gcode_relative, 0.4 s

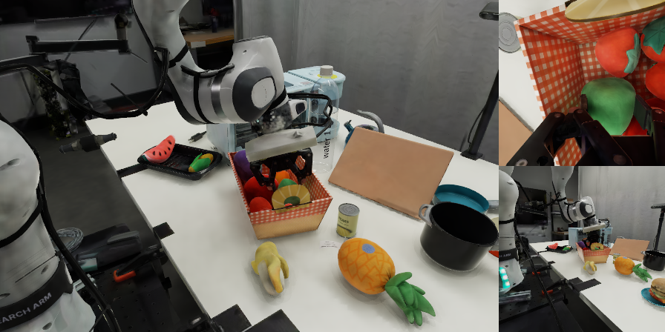R 516 36 62, 17 -13 -98, -82 53 -22, 55. Camera 104 -456 497, 46 74 -50, 84 -55 -4

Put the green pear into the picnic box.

G91 G1 X0.0 Y0.0 Z0.0 A-0.1 B0.2 C-0.5 S65.6
